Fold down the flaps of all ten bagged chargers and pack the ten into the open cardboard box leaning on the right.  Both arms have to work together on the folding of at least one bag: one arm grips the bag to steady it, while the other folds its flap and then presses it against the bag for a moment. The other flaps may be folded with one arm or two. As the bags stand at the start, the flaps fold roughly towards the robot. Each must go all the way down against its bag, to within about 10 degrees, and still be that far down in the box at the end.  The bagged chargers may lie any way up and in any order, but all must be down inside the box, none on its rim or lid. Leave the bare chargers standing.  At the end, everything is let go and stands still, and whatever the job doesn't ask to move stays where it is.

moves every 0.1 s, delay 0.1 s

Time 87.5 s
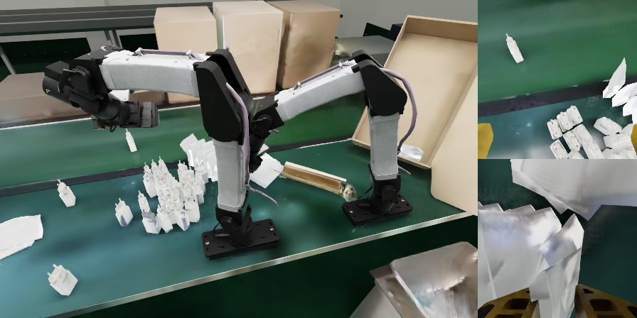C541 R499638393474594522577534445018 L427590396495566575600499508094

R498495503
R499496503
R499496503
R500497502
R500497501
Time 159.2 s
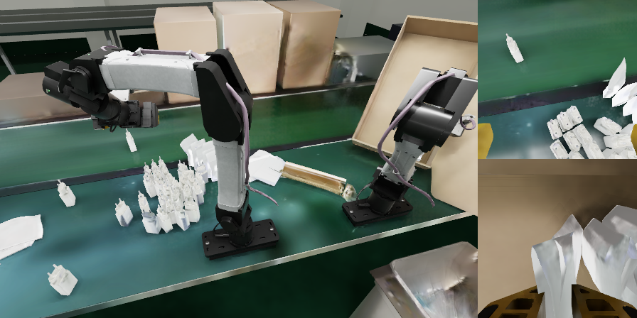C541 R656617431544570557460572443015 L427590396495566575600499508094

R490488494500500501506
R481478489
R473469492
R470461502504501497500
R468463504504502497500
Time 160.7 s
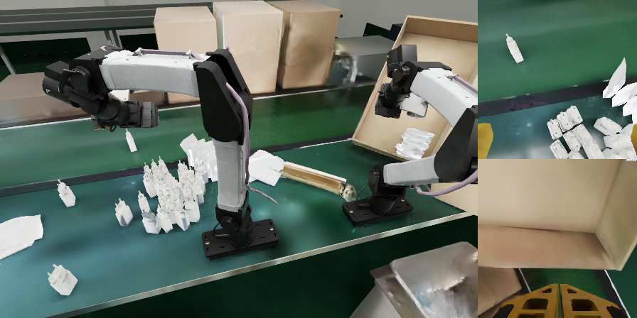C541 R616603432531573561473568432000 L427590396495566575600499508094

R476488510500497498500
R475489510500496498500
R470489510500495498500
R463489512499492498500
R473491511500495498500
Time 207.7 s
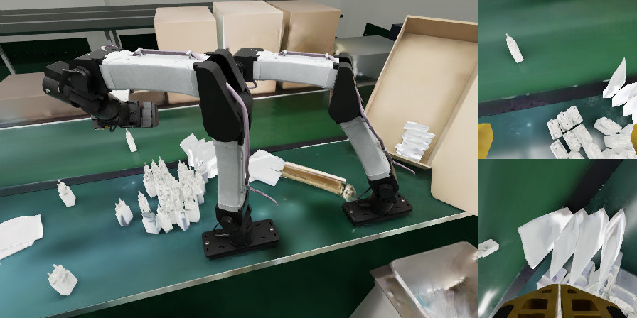C541 R478610415466589532567546442000 L427590396495566575600499508094

R495506493
R496506493
R495505493
R493505492
R493507491
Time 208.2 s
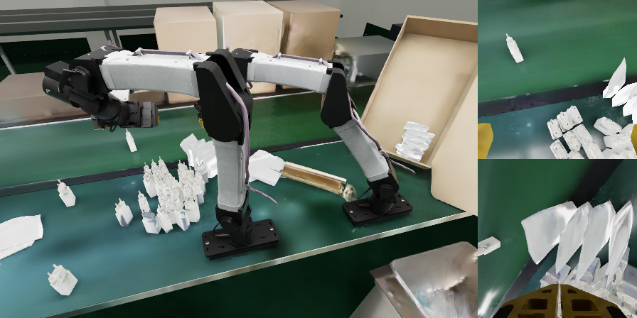C541 R474610415466588532567547442000 L427590396495566575600499508094

R495507492
R498507493
R501506494
R502506495
R502506495
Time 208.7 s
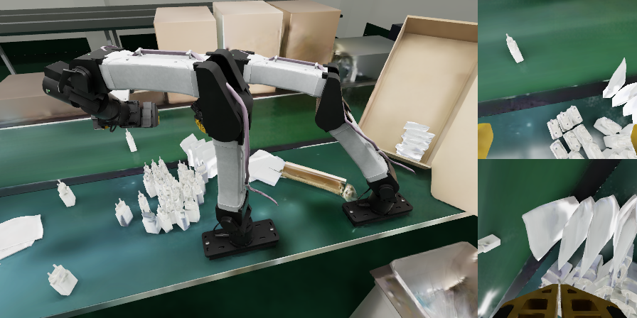C541 R473611414466588532567547442000 L427590396495566575600499508094

R502506494
R502506495
R502505497
R502505499
R501505500
R501504500
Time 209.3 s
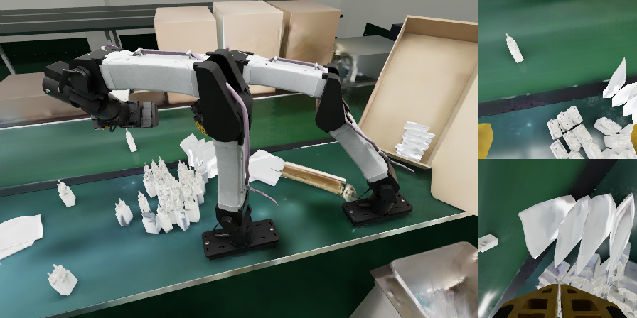C541 R473611412467589532567546442000 L427590396495566575600499508094

R501503500
hold
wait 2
R505511497500498500500
R510520494
R513519492499497499500
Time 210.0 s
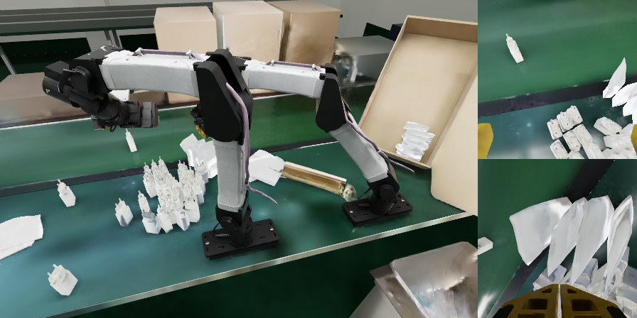C541 R473618412470590532568544442000 L427590396495566575600499508094

R510502493499498502500
R502489495500498506500
R500487495500498507500
R500492495500498506500
R501496494500498504500
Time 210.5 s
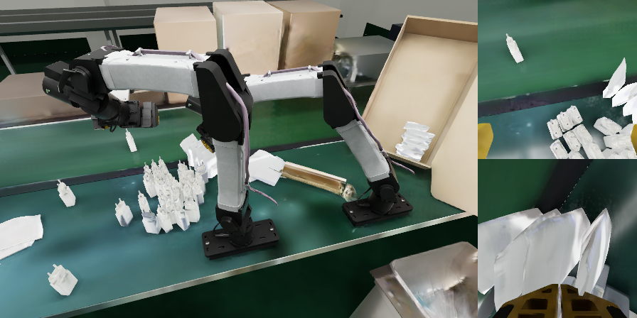C541 R477628411472591531569542441000 L427590396495566575600499508094

R504498492499498502500
R507501490
R509504489
R510507488
R509508489
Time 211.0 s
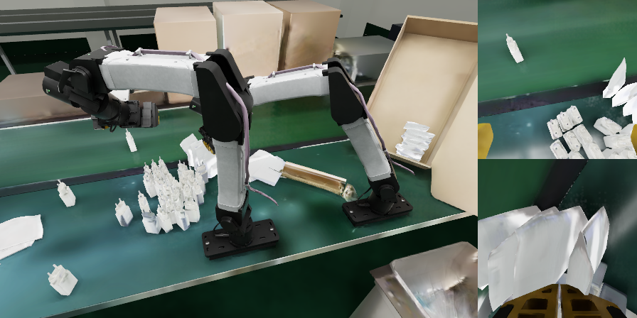C541 R478630409470590532569543442000 L427590396495566575600499508094

R506499491499499503500
R506498492
R505499492
R502499495499499501514
R500499497499499500507
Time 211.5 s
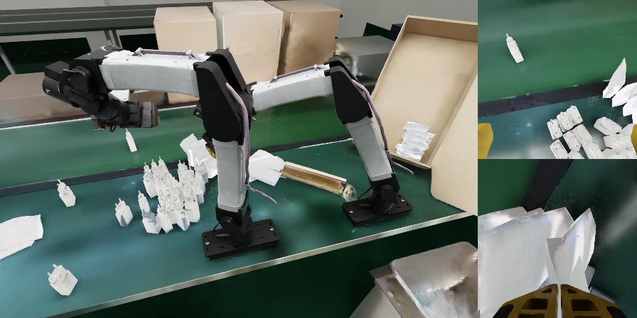C541 R480632408469590532569544443002 L427590396495566575600499508094

R498499498498499500510
R495498500498499501505
R493498501499499501515
R491498503499499502511
R491499503499499502513
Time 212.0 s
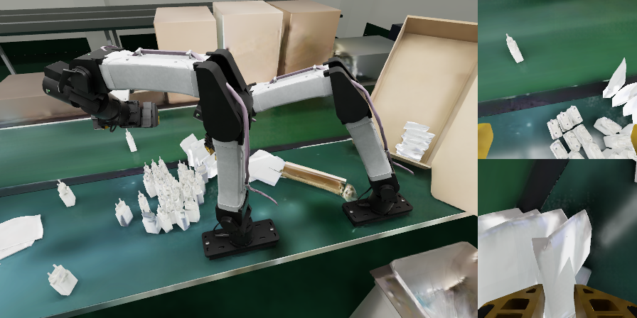C541 R480633408470590532569543443021 L427590396495566575600499508094

R492500503499499502508
R492502503
R493504503
R494506502
R496509502
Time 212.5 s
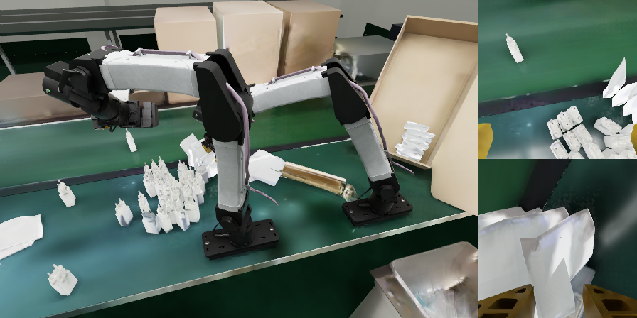C541 R479633408469589532569544443031 L427590396495566575600499508094

R499511501497499498495
R501513499495499496495
R503513497493499494489
R504513494492499493491
R503514494492499494495
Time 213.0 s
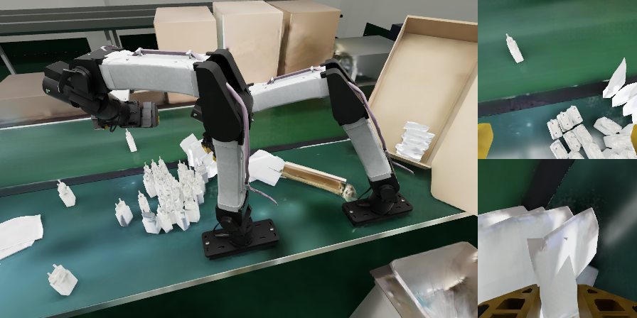C541 R479633408470590532570543443021 L427590396495566575600499508094

R501515495493499497500
R499515496494499498500
R500515495494498498500
R500515495494498498500
R500515495494498498500
R500515495494499498500
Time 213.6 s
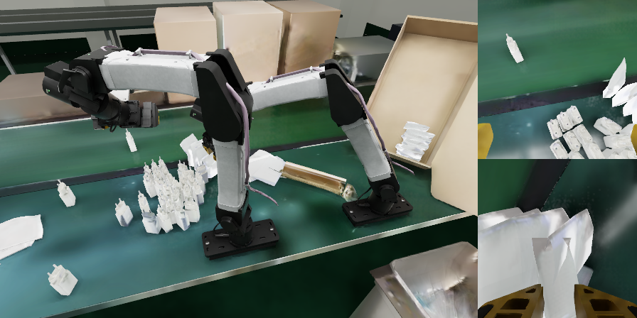C541 R479633408472591531570541442019 L427590396495566575600499508094

R500515495494499498500
R500506497497499499500
R500497500500500500500
R500494500
R501492500
R499492501
R498492502
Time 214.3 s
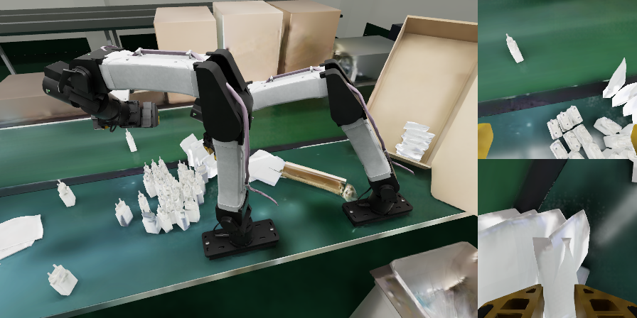C541 R480633408474592530571540442019 L427590396495566575600499508094

R494493502497500501516
R491493502495499500516
R489492502496499502508
R490492501497499503500
R494492502498499503500
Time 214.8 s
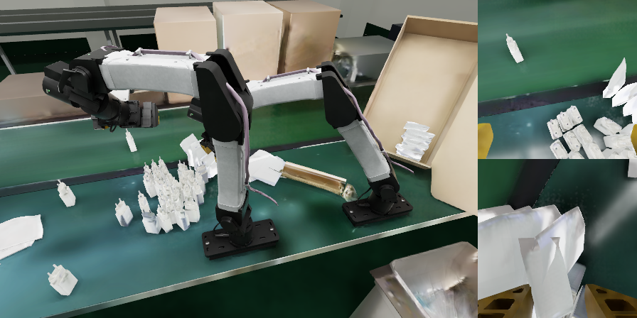C541 R480633407476593527573535441033 L427590396495566575600499508094

R494492503498500503500
R495492503499500503500
R495492503499500503500
R496493502
R497493502
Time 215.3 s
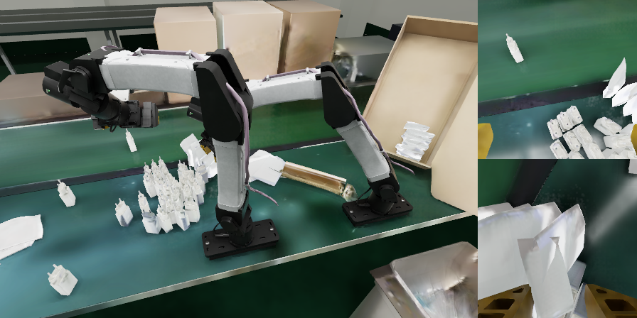C541 R479633407476594525573534441033 L427590396495566575600499508094

R498494502
R499495502
R499496502
R499496502
R500496502
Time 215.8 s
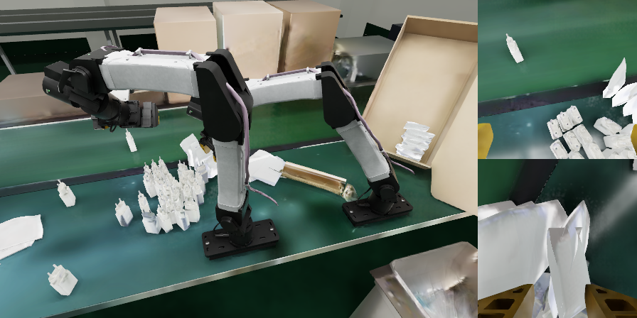C541 R478632407475594524572535440033 L427590396495566575600499508094

R500498501
R500498501
R500498501
R500498501
R500498500
hold
hold
hold
R500498501
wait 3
R499501501
R498504502
R499508502
R499511501
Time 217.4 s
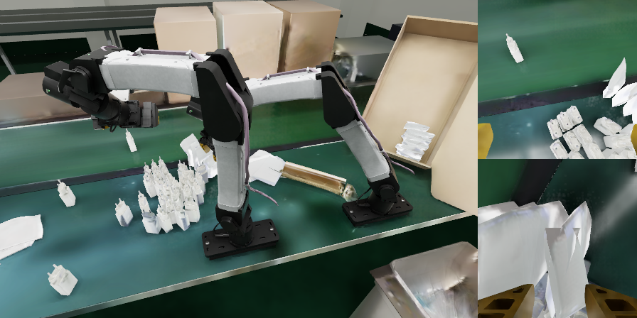C541 R478632407474593525572536441033 L427590396495566575600499508094

R501512501
R505516499499500498494
R507520498499500497494
R509520498499500496500
R510516496499500497489
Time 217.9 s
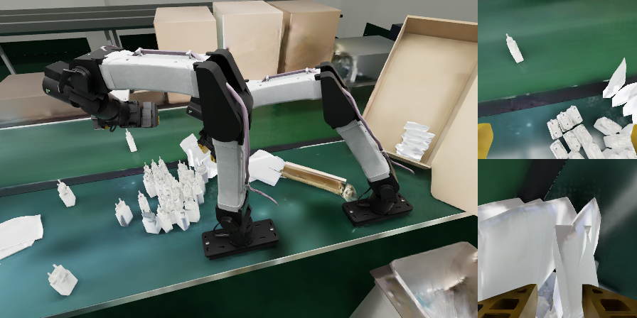C541 R477633408472593526571538441029 L427590396495566575600499508094

R511514495499500498489
R511511495499500497495
R509505495
R505499497
R505499497
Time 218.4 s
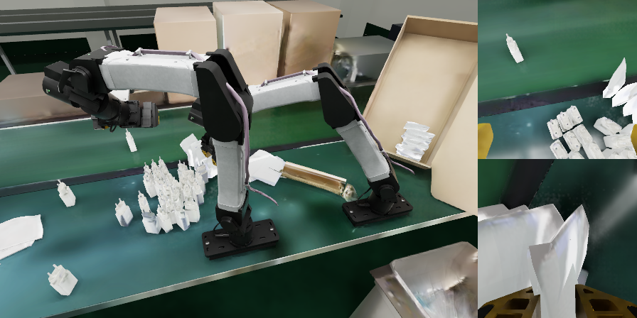C541 R478637407474593525572536441018 L427590396495566575600499508094

R505499497
R505499497
R505499497
R504498498
R502498499
hold
